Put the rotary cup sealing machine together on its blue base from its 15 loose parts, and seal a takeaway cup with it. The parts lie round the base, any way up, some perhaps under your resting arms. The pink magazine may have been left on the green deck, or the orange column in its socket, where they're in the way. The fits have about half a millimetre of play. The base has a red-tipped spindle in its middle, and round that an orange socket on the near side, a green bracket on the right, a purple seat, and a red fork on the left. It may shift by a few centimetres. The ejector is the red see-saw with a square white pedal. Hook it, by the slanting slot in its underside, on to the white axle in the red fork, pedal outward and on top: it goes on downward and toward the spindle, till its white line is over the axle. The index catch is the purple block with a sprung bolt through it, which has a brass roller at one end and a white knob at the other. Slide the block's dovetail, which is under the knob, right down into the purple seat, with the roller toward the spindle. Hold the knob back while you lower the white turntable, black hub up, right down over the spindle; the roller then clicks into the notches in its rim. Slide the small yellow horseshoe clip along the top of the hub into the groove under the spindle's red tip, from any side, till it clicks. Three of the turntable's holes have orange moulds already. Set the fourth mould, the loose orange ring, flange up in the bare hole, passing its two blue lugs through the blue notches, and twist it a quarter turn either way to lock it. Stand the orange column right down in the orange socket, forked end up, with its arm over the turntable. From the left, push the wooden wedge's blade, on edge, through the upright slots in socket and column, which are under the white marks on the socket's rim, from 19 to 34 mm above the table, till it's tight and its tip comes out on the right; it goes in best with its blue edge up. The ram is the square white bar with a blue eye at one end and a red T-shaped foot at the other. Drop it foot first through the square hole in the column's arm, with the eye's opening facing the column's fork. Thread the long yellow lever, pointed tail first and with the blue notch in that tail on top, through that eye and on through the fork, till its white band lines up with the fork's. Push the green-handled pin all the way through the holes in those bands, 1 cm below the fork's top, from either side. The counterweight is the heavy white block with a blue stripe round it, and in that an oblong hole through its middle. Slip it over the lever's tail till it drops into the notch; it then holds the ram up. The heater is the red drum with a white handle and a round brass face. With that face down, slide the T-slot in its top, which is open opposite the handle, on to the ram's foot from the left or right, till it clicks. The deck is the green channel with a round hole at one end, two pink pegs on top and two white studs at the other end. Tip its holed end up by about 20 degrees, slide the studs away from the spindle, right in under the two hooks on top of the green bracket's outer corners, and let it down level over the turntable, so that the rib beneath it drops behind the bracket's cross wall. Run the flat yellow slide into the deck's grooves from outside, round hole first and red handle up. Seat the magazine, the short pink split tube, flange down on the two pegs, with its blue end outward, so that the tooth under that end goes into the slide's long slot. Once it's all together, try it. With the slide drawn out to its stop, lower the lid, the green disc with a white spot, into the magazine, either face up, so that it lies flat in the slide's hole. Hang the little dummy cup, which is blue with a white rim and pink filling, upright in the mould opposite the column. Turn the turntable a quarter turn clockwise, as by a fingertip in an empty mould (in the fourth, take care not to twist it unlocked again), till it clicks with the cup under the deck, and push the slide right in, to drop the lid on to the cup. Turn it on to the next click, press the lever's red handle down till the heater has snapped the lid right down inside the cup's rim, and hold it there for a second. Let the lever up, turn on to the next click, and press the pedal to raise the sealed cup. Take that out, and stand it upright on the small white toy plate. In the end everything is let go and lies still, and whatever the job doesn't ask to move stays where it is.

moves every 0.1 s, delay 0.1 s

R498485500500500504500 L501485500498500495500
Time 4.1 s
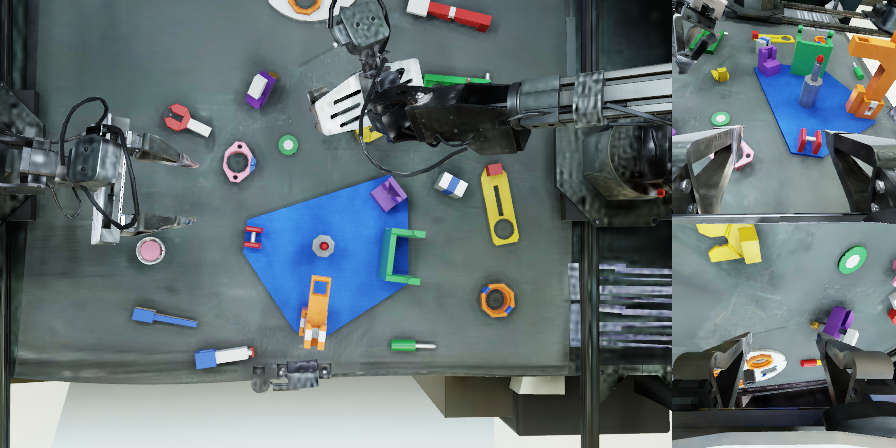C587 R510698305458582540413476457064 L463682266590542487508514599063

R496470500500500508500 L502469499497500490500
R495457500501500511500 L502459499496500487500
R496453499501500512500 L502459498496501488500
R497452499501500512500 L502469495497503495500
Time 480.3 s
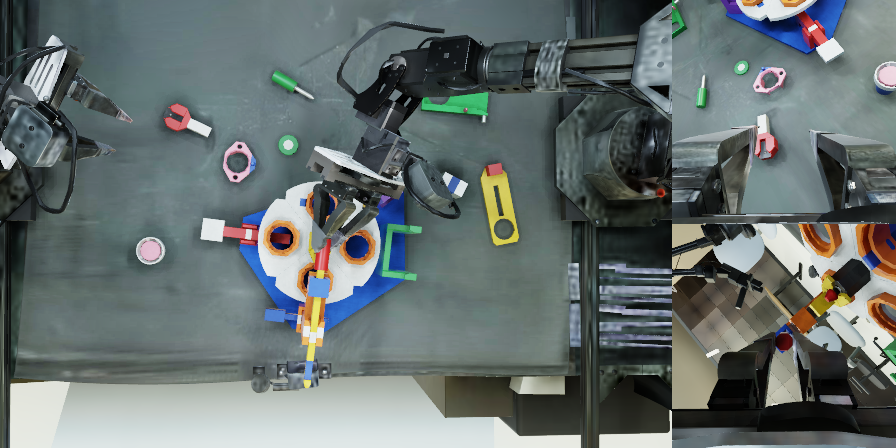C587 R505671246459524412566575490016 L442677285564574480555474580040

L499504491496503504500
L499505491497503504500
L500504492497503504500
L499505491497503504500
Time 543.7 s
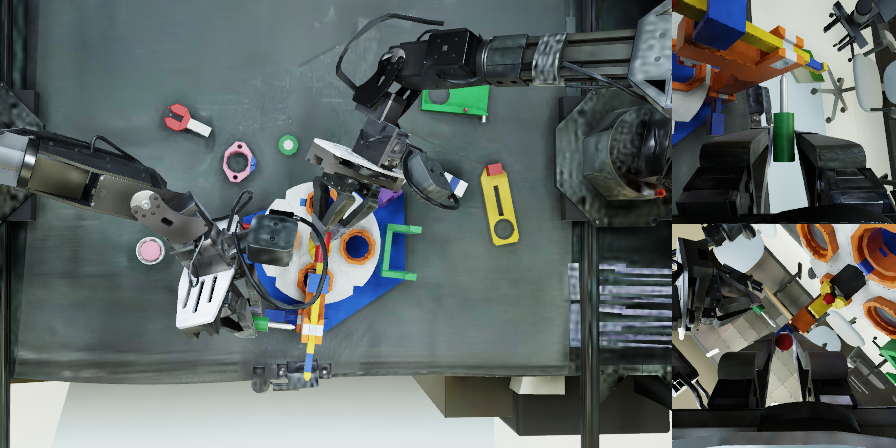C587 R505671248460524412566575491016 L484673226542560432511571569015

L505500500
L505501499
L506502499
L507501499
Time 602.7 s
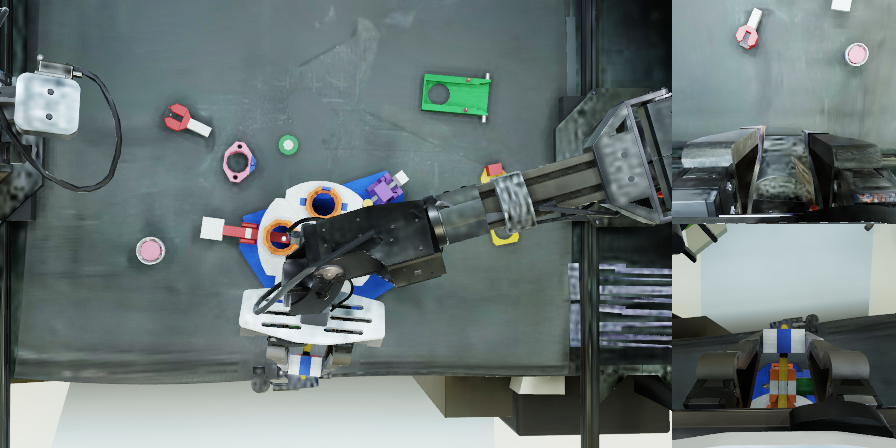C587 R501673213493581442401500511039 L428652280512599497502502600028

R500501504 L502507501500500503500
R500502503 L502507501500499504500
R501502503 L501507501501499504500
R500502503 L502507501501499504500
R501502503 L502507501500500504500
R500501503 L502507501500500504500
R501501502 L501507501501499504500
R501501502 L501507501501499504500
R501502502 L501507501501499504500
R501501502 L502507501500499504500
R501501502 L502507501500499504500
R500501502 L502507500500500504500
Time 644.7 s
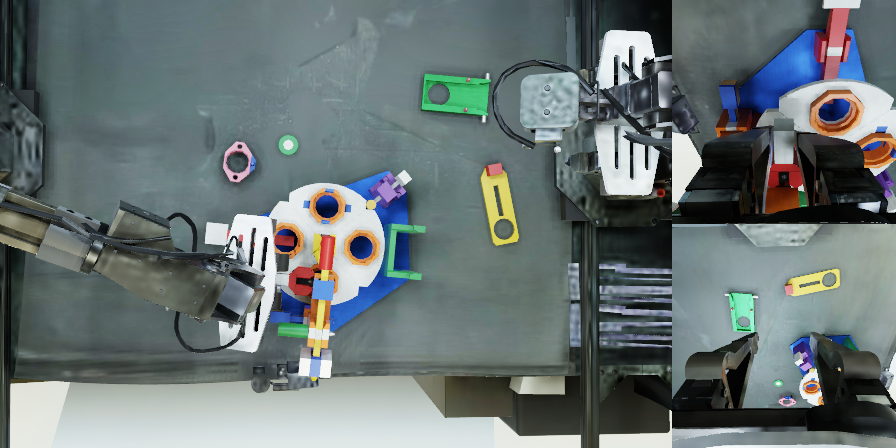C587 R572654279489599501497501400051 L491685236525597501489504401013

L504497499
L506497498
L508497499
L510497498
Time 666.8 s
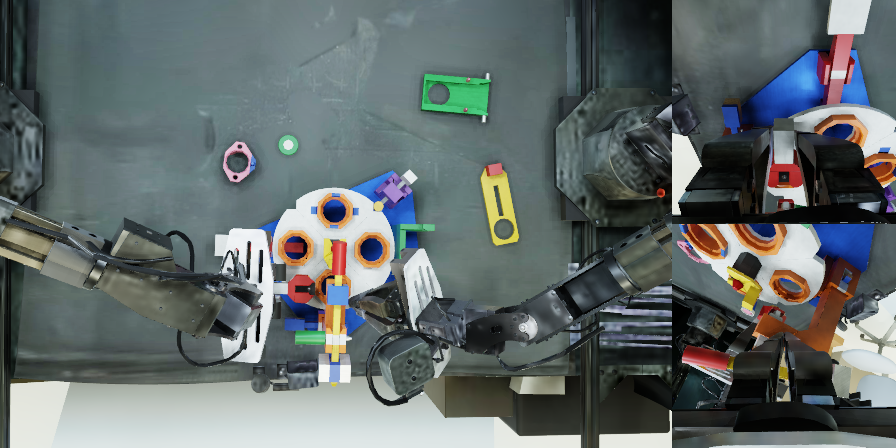C587 R513677231422563502528538412000 L491688233526597503496504400013

hold
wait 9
L503499499
L507497500
L509498500
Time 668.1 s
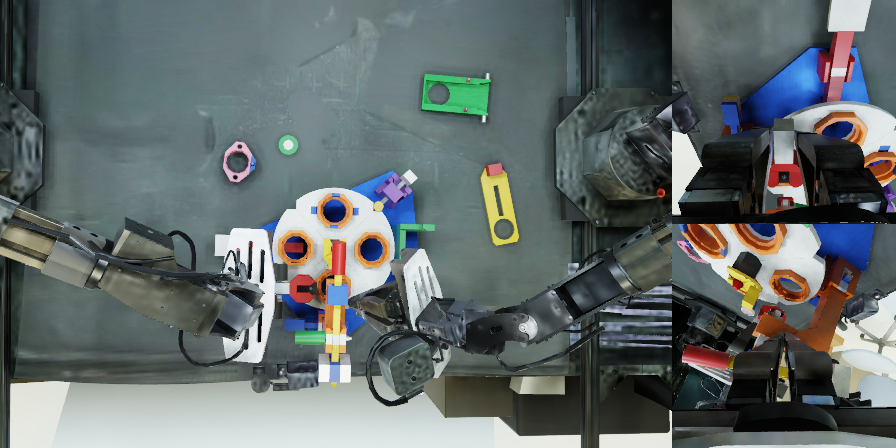C587 R512677231422563502528538412000 L492688233526597503496504400013

L509499501
L508498501
L507498500
L505497500
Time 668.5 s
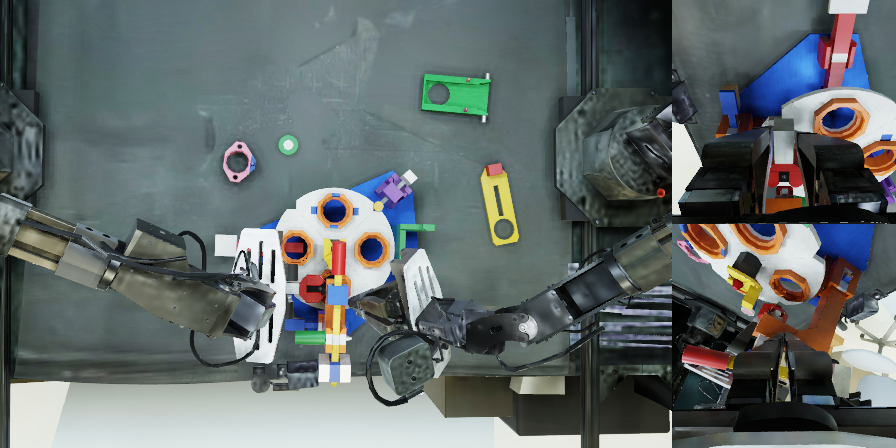C587 R512677231422563502528538412000 L495687233526596503496504400013

L502497500
L501496500
L501496501
L502497501
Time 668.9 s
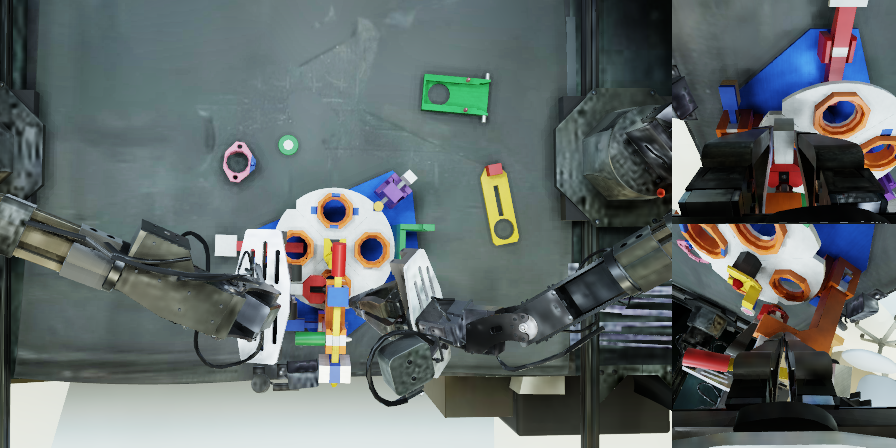C587 R512677231422562502528538412000 L496687233526597503496504400013

L503497501
L504498501
L504498500
L506499501
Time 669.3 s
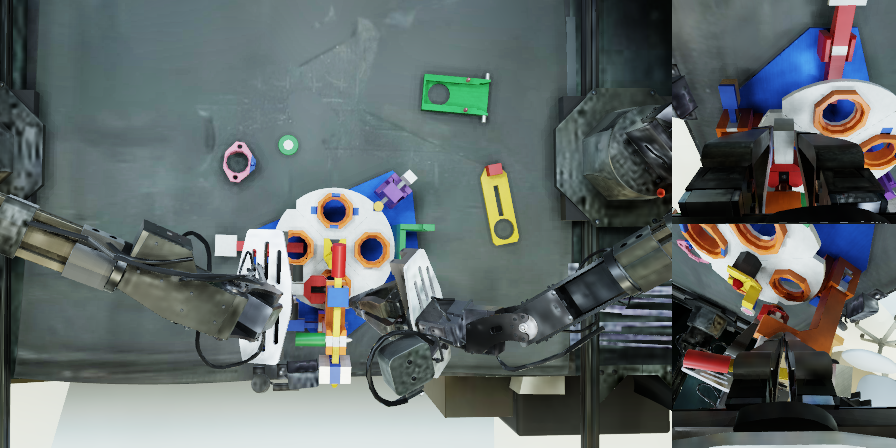C587 R512677231422562502528538412000 L496686233525597503496504400013

L508499501
L509500500
L510499501
L506499501
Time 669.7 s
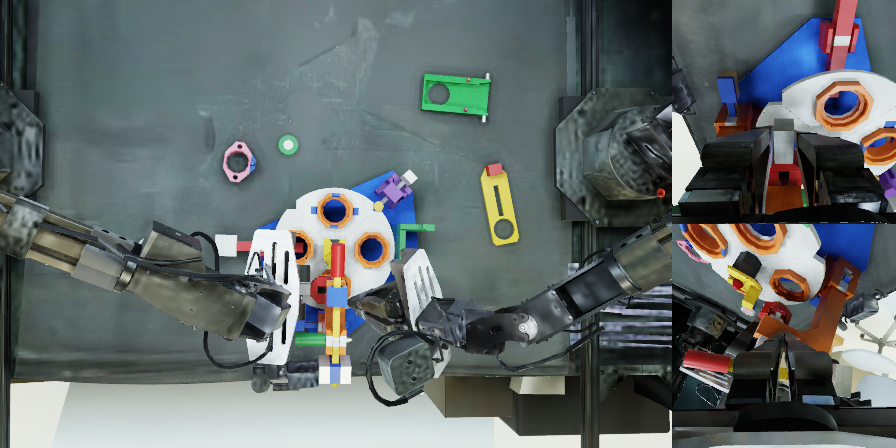C587 R512677231422562502528538412000 L499687232526597503496504400013

L503499501
hold
hold
hold
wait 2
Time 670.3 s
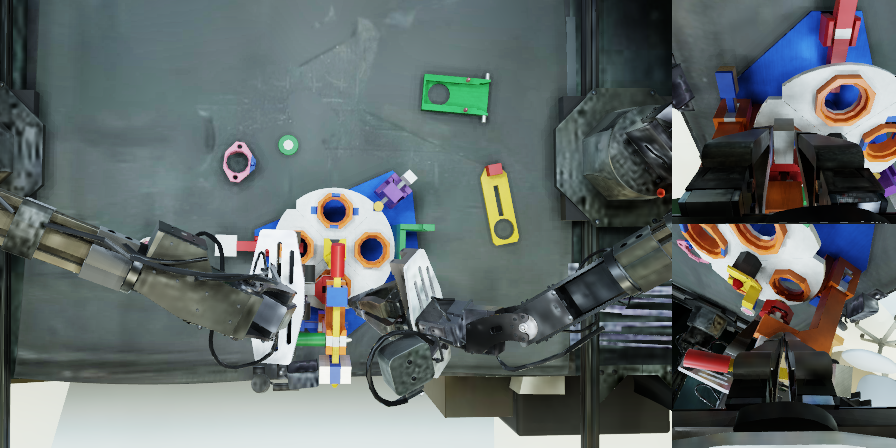C587 R512677231422562502528538412000 L500687232526597503496504400013

L503500501
L506500501
L507500500
L507500500
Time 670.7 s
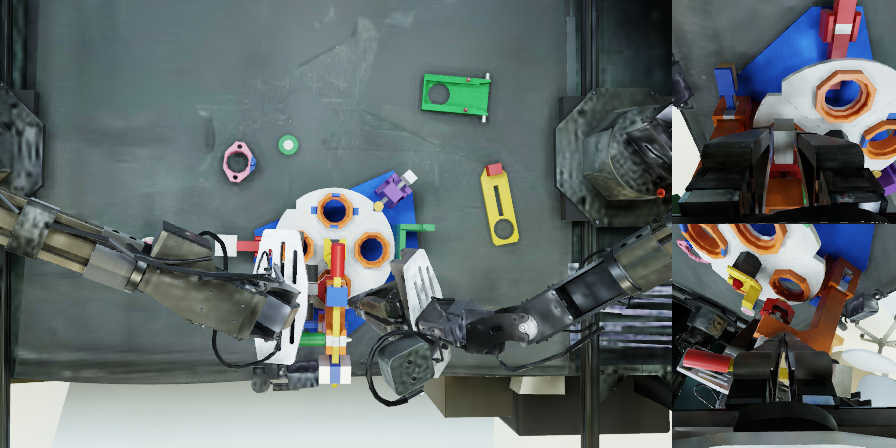C587 R512677231422562502528538412000 L501687232526597503496504400013

L505499500
L502499500
hold
L502499500
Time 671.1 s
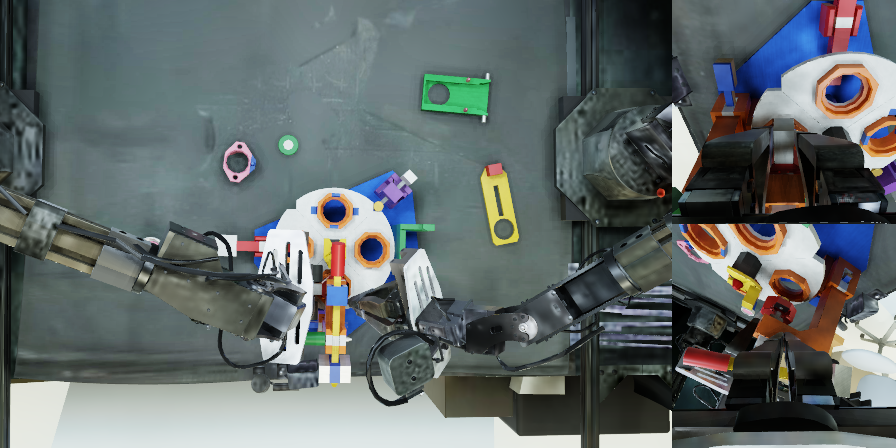C587 R512677231422563502528538412000 L502687232525597503496504400013

hold
L502499501
hold
L502499501
hold
hold
L502499501
hold
L502498500
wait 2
L502499500500501500520
L502499500500501500520
L500500501500500500516
L497502500
L495502498
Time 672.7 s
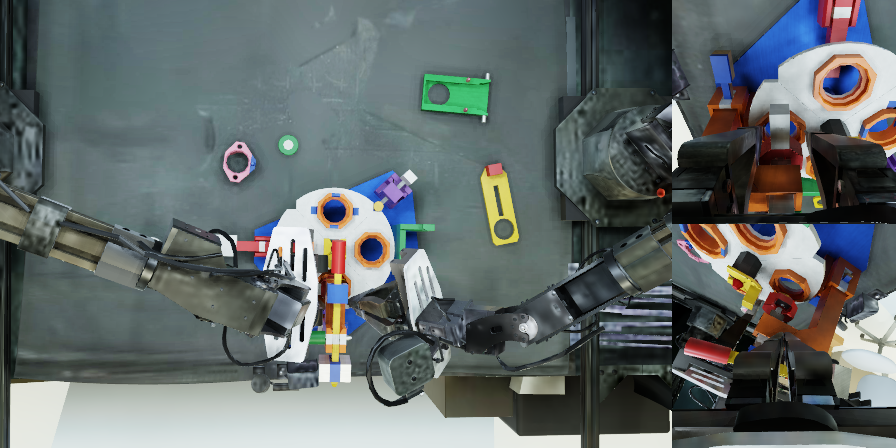C587 R512677231422562502528538412000 L504686233526596502496504400032

L495502498
L495502498
L495503498
L495502498
L495502498
L495502498
L495502498
L495502498
L495502498
L496502498
L497502497
L496502498
L496502498
L497502497
L497502497
L496502498
L496502498
L496502498
L496502498
R512492499 L492487497
R525485498 L488473497
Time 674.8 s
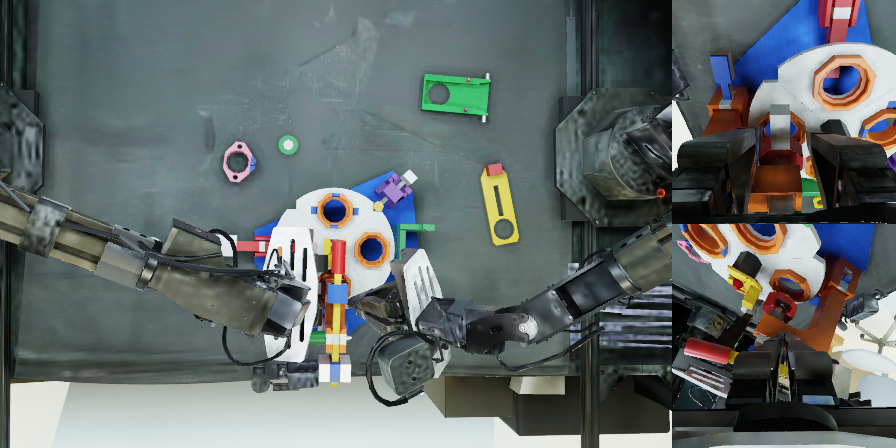C587 R513677231422563503528538412000 L503686233525597503496504400032

R524487498 L489473497
R524483499499500500500 L490464494499501497500
R524479504499501500500 L489457492498501495500
R515478513498502503514 L490450488497502491500
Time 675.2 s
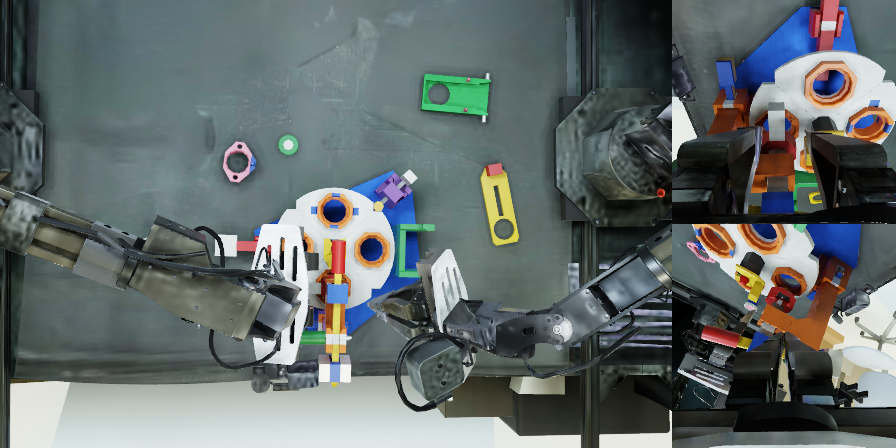C587 R520669231421562503526537411000 L500677234526597503496505400032

R504483518498502505507 L492449486496503488500
R497490519498502504500 L493458487497503489500
R489494527497504505500 L492462487497503488500
R484496532496504506505 L491463487496503487500
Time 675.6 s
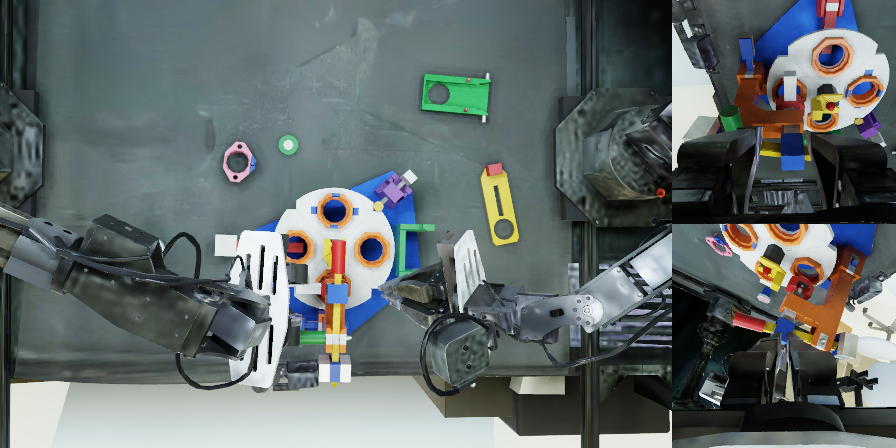C587 R520664236418558503523536410005 L498663231537593500494502400032

R483498534497504506506 L490464487496504487500
R485501536497503505511 L490473487497504489500
R487504537497502505508 L490482488498504491500
R489505537497502504500 L490488488498504492500
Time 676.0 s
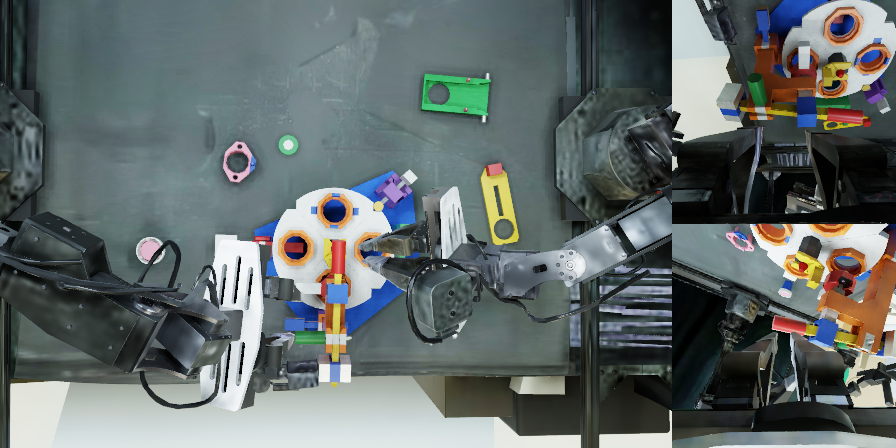C587 R514662248414551504516533407015 L496652227550586494490499401032

R494508538498502502508 L491505489500503496491
R498511539498502501507 L492521488502503500491
R500512537498502500500 L492529489503503502495
R504515536498502498508 L492538489504504503492
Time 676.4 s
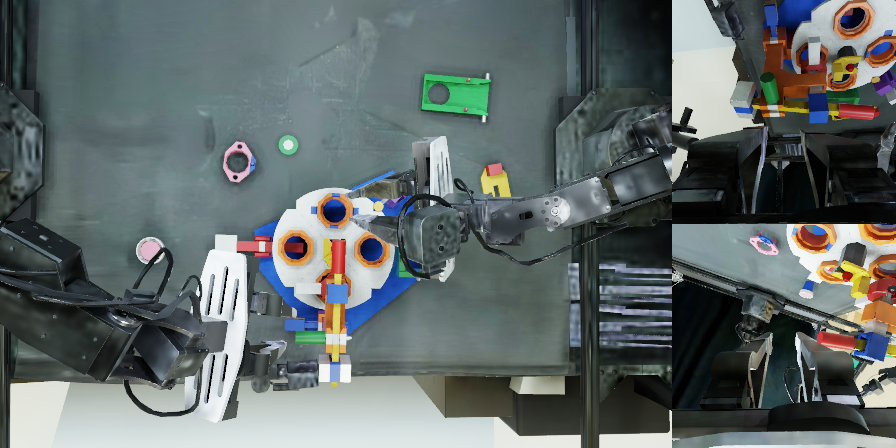C587 R512663262412548505511530405023 L494653224554584493486500401024

R508517535497501496508 L492545490505504505492
R511520535497501495505 L491547490505504506495
R515522534496503494507 L489549491506503506492
R518524531497503493507 L488549492506503506493
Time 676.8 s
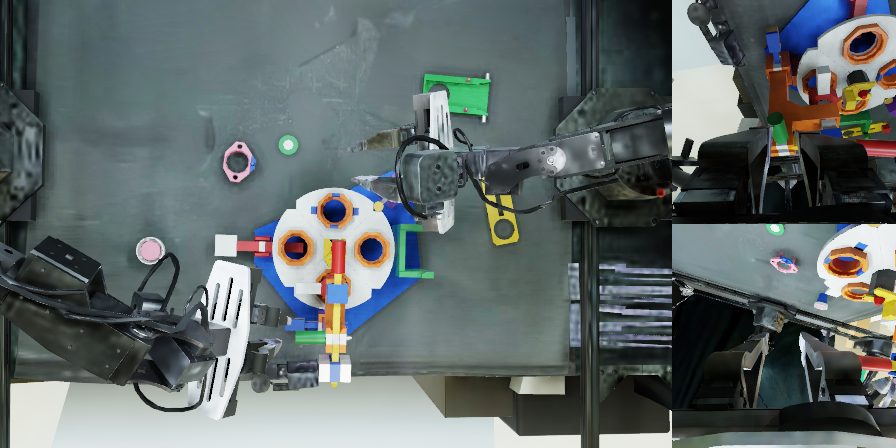C587 R513668274414551505510526404032 L492665222550586495482504402015

R520525529496503492500 L486549492506504506500
R523526528496503491507 L485549494506504506500
R526528528495504490506 L485548495505504506500
R526526525496504490500 L485546496505504506500
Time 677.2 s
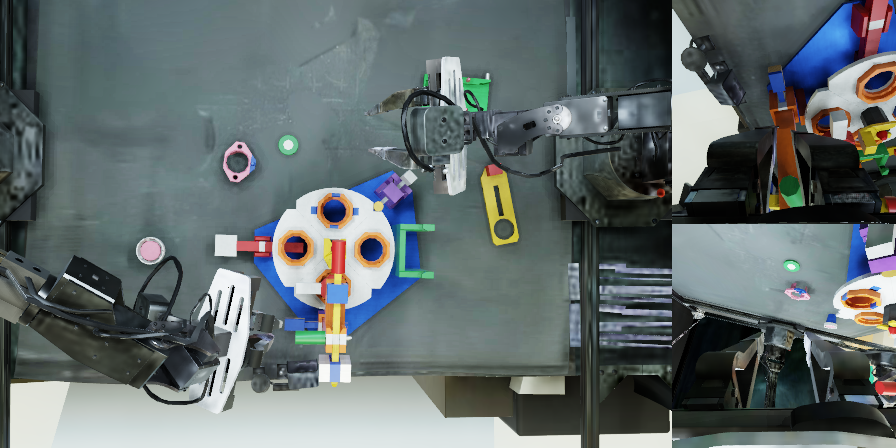C587 R520674285418557506508521403041 L489680220545589499478509403009

R529527522495504489506 L487544497504503504490
R532528521496504487506 L489543498503502503490
R532528519496504487500 L490541498502502503500
R534528517497504487506 L492528499502502502500
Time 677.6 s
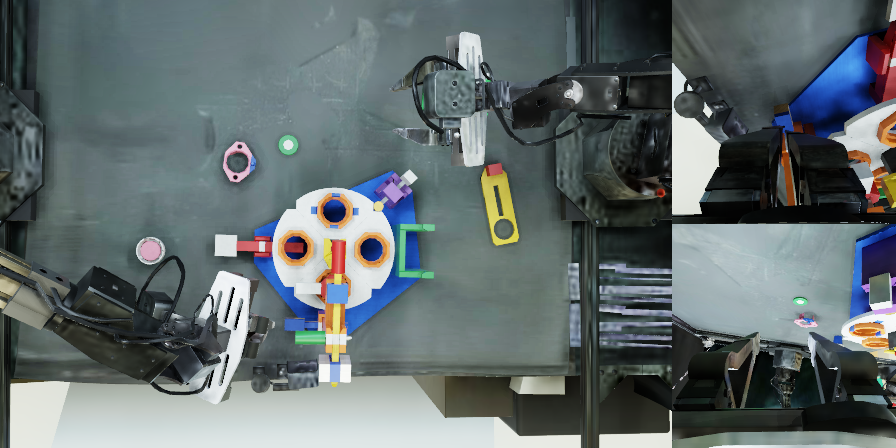C587 R529682293425566506505514401048 L487693219542591500475512404000

R536528516496505487506 L493515499
R535527514495505488500 L494508499
R536527513494506488506 L494507499
R537526511494507487505 L494507499
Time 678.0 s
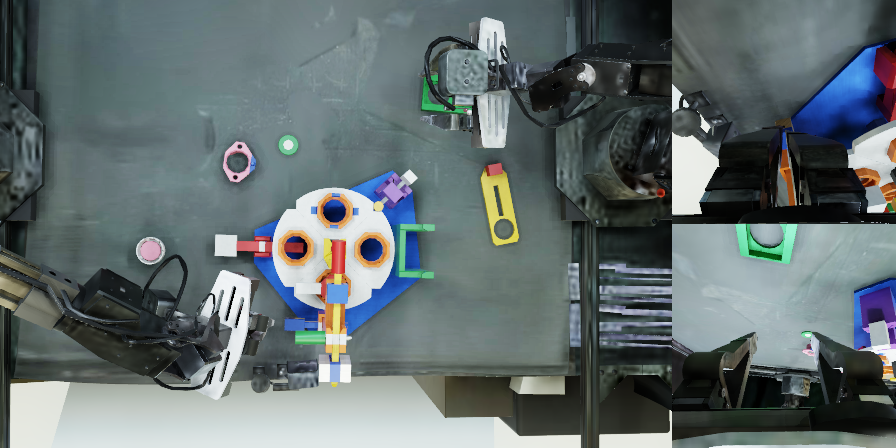C587 R539689299435576507501510401054 L486697219542591501475512404000

R536524509494507488500 L494507499
R526519505496504491500 L494507499
R523517502496504492505 L494507499
R521515500496504493505 L494507499
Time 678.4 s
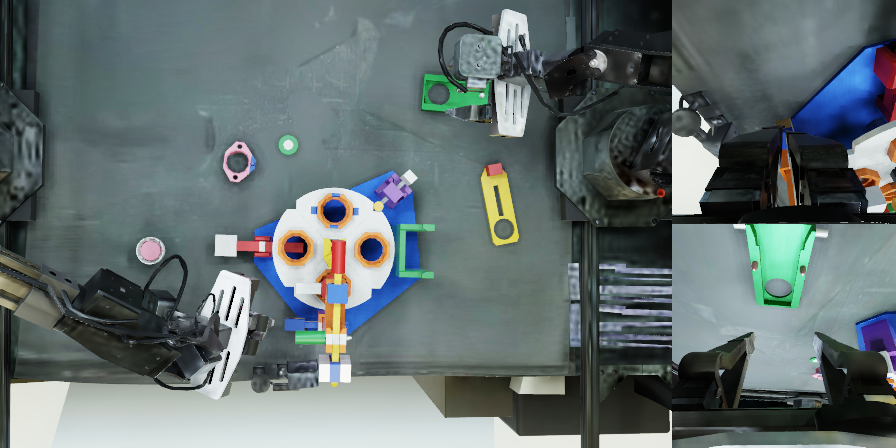C587 R549694303444582507496506400059 L486697219542591501475512404000

R520514501496504493500 L494507499
R519513501496504493500 L494507499
R516512500496503494500 L495506499
R514511499497503495500 L495505499
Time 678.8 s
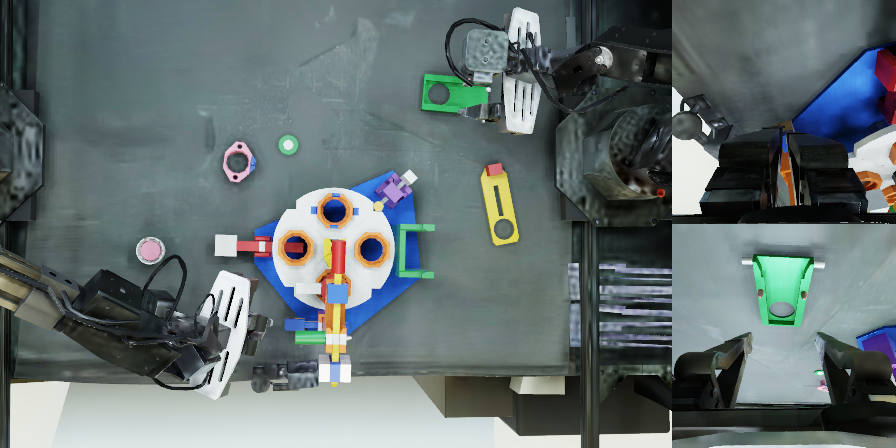C587 R554697304449586507492503400062 L486697219542591501474513404000

R513510499497503496500 L496505499
R512510499497503496500 L496504500
R512510499497503496500 L496504500
R511510498497502496500 L496504500
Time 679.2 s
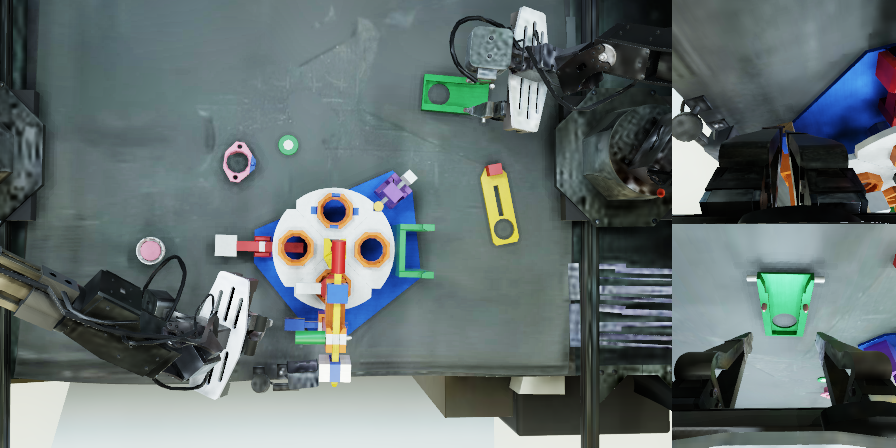C587 R557698305452587507490502400062 L486697219542591501474513404000

R508508497498502497500 L496504500
R506507497498501498500 L496504500
R505506497 L497503500
R504507497 L498503499
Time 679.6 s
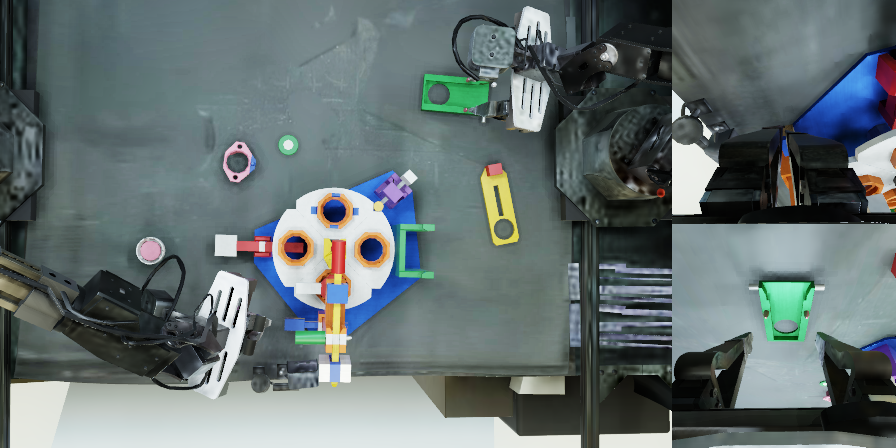C587 R559699305453588507489502401062 L485698219541591501474513404000

R504507497498501498500 L499502500
R504506497 L499502500
R504506497 L499502500
R504506497
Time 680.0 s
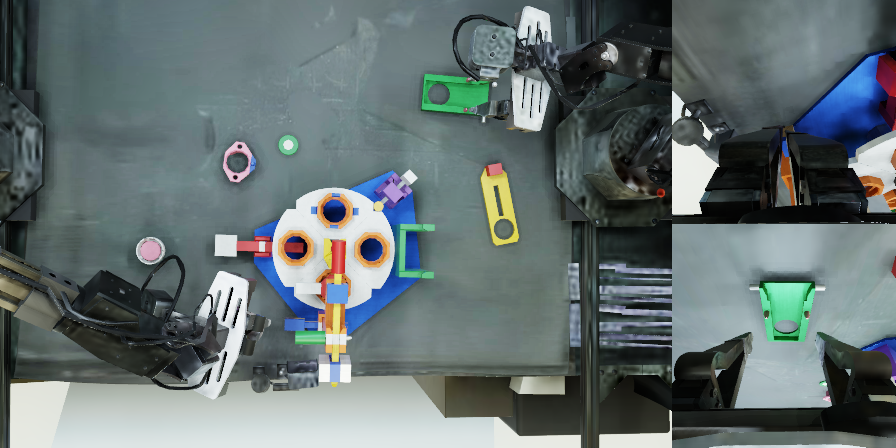C587 R559699305453588507490502401062 L485698219541591501474513404000

R503506496 L499502500
R503506496 L499502500
R503506496
R504506496
R503506496
